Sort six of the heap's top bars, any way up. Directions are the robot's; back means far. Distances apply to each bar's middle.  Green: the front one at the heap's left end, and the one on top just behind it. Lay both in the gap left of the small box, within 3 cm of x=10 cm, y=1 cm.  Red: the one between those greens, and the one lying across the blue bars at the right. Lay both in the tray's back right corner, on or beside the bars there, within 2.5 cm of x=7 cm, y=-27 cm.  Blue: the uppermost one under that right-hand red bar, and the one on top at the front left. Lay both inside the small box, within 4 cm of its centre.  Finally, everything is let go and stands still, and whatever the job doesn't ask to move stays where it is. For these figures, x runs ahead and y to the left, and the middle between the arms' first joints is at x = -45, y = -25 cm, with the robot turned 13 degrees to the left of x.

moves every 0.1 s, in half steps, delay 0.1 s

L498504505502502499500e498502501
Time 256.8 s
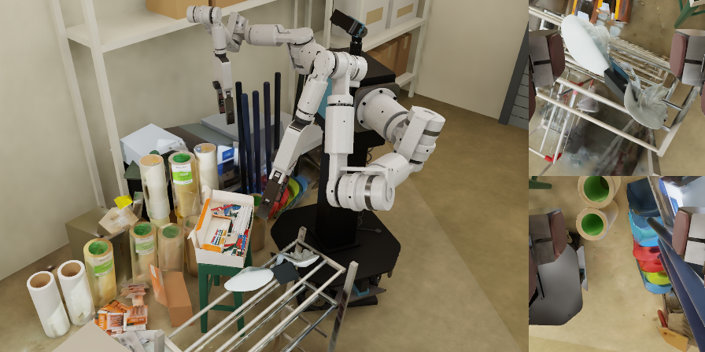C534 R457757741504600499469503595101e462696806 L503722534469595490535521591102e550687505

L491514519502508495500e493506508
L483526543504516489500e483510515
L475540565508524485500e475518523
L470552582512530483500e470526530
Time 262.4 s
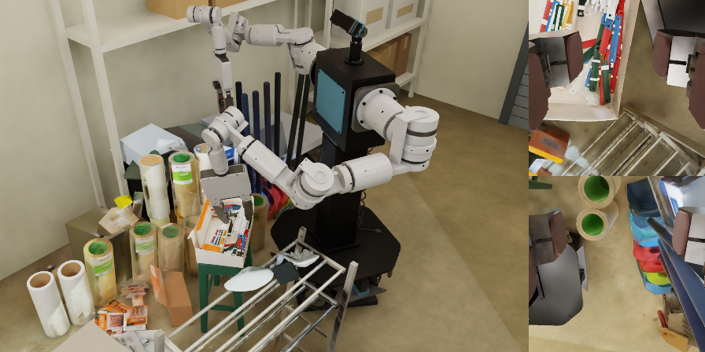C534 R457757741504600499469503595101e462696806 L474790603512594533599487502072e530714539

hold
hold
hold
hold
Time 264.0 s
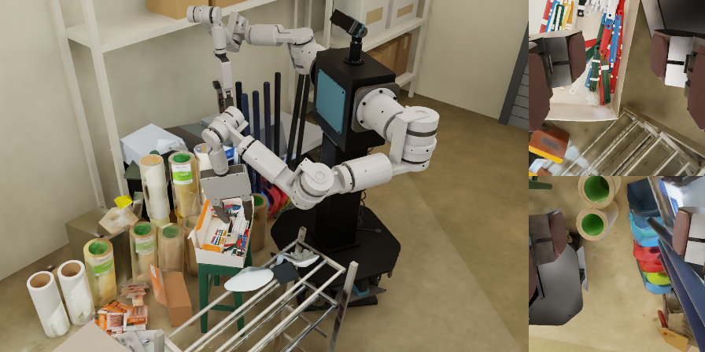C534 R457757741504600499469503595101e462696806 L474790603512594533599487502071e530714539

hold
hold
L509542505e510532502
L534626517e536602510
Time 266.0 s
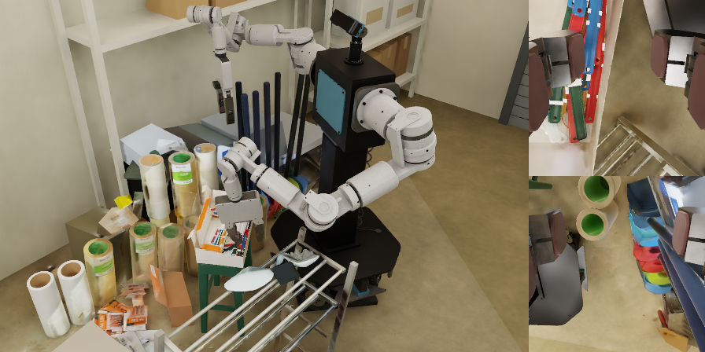C534 R457757741504600499469503595101e462696806 L484820608512594532599486502069e540739543

hold
hold
hold
hold
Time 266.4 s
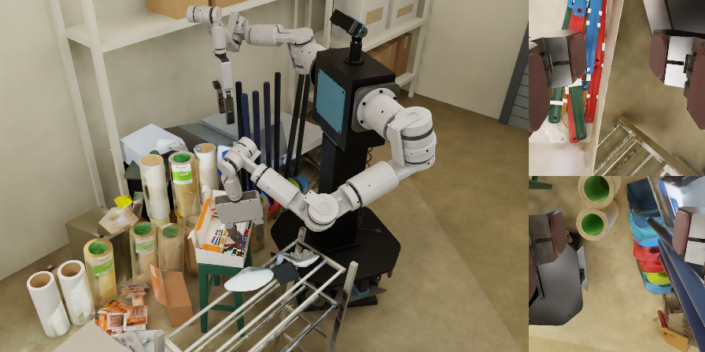C534 R457757741504600499469503595101e462696806 L484820608512594532599486502070e540739543

hold
hold
hold
hold
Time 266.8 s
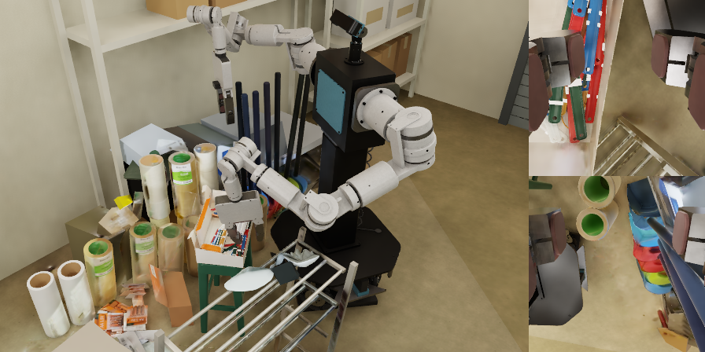C534 R457757741504600499469503595101e462696806 L484820608512594532599486502072e540739543

hold
hold
hold
hold
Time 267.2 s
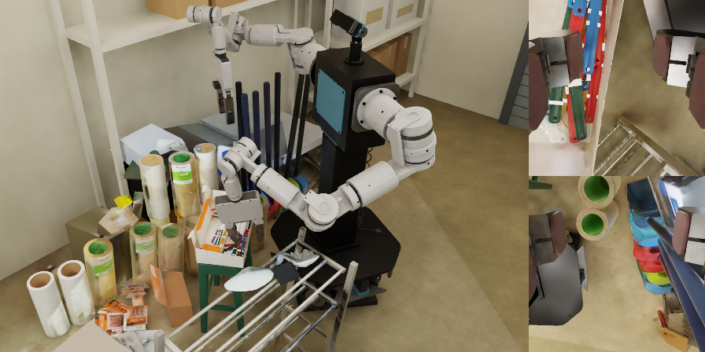C534 R457757741504600499469503595101e462696806 L484820608512594532599486502073e540739543

hold
hold
hold
hold
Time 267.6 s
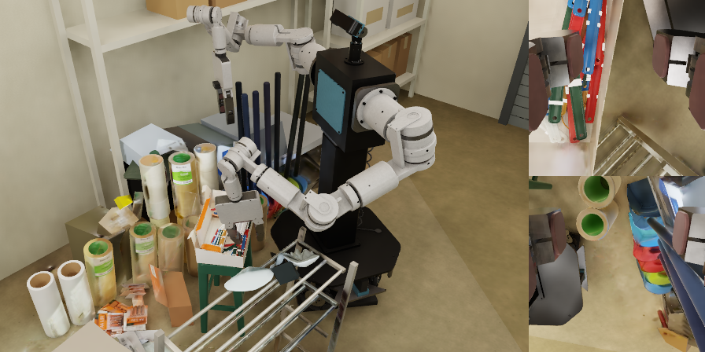C534 R457757741504600499469503595101e462696806 L484820608512594532599486502072e540739543

hold
hold
hold
hold
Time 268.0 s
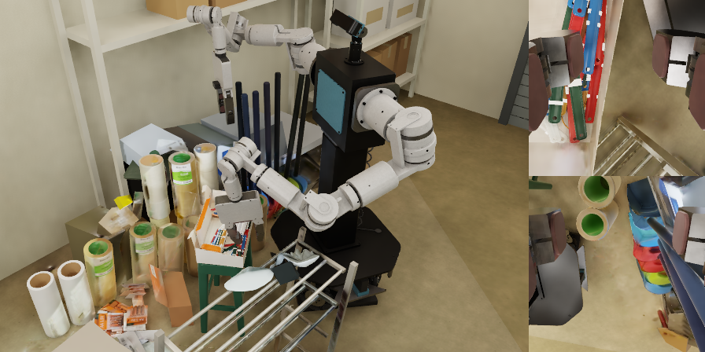C534 R457757741504600499469503595101e462696806 L484820608512594532599486502070e540739543

hold
hold
hold
hold
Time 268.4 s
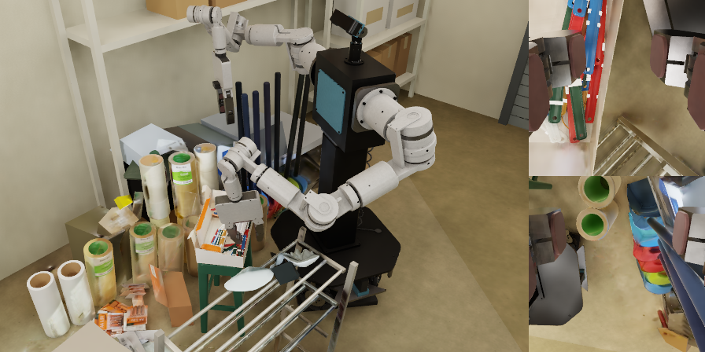C534 R457757741504600499469503595101e462696806 L484820608512594532599486502070e540739543

hold
hold
hold
hold
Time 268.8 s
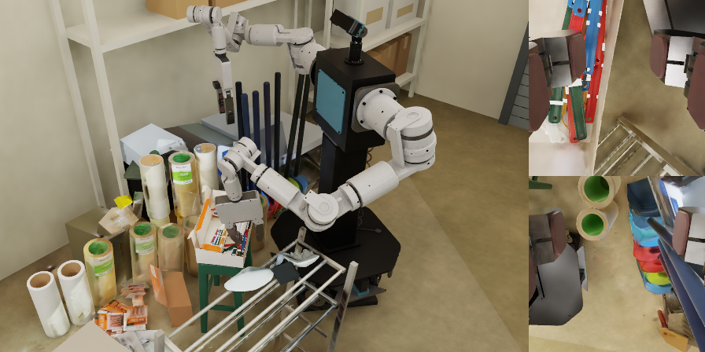C534 R457757741504600499469503595101e462696806 L484820608512594532599486502071e540739543

hold
hold
hold
hold
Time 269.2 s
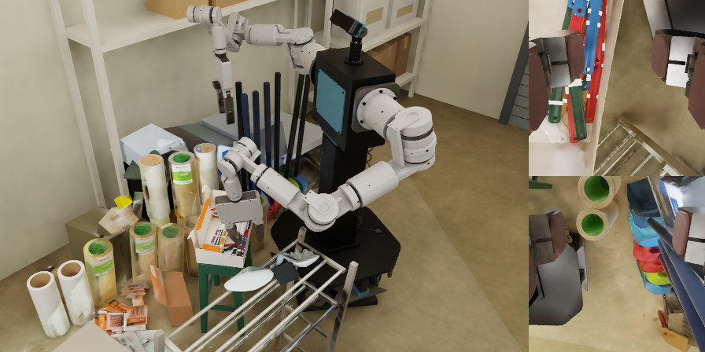C534 R457757741504600499469503595101e462696806 L484820608512594532599486502072e540739543

hold
hold
hold
hold
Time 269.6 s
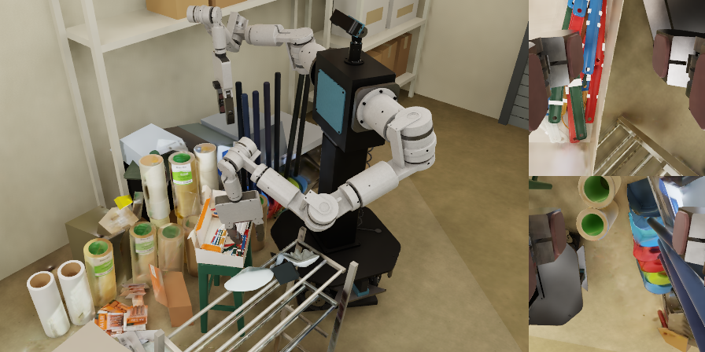C534 R457757741504600499469503595101e462696806 L484820608512594532599486502073e540739543

hold
hold
hold
hold
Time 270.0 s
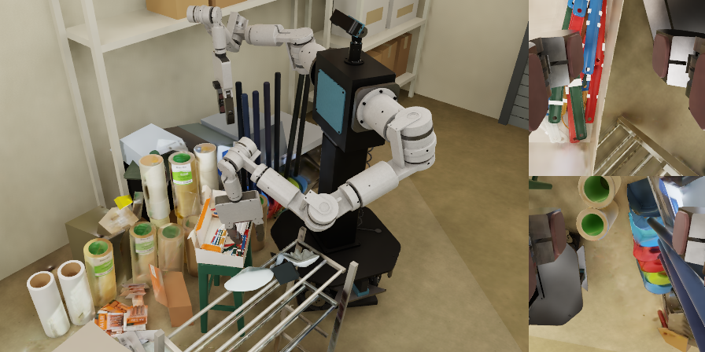C534 R457757741504600499469503595101e462696806 L484820608512594532599486502071e540739543

hold
L500502500
L500504500
L502504499
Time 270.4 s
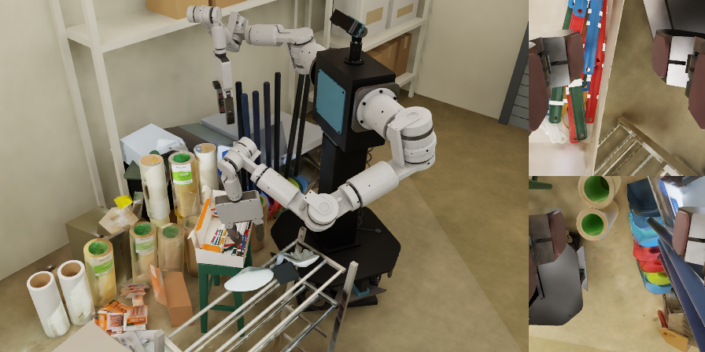C534 R457757741504600499469503595101e462696806 L484820608512594532599486502070e540739543

L503504501
L501504502
L501506502
L502506499
